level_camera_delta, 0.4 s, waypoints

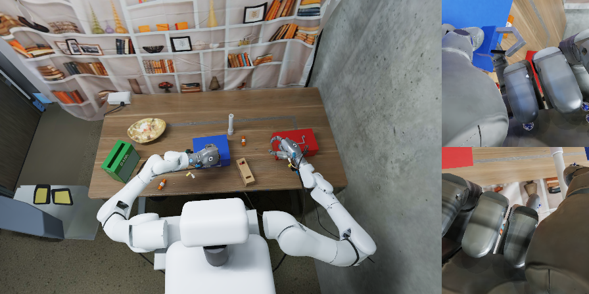R 253 1162 626, -59 74 33, -30 19 -94, 37, tips -57 -137 236, -55 -182 235, -27 -142 137, -6 -143 132, 16 -145 129. L -60 1190 605, 2 67 74, 97 -18 14, 5, tips -42 162 221, -43 175 223, -21 153 127, 0 156 123, 20 157 118. Camera 1345, -1 88 47, 100 1 0

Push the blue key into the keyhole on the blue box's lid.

R500500500500500500503t500500500i500500500 L496511501500500500495
